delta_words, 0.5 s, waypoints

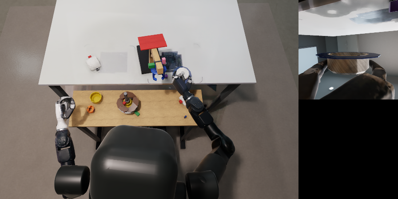R 190 978 546, 31 18 93, -94 -7 33, 71, tips 0 73 171, 6 156 175, -6 102 117, -26 105 118, -44 107 116. L -390 940 390, 62 -22 75, -78 -15 60, 0, tips -6 92 178, -5 120 179, 9 98 122, 27 101 123, 45 104 119. Camera 1085, 0 93 37, 100 0 0

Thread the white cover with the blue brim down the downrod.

R left 69 up 19 near 37 ccw 12 tipright 1 close 45r500500500l500500500 L right 0 tipaway 0t500500500i500500500
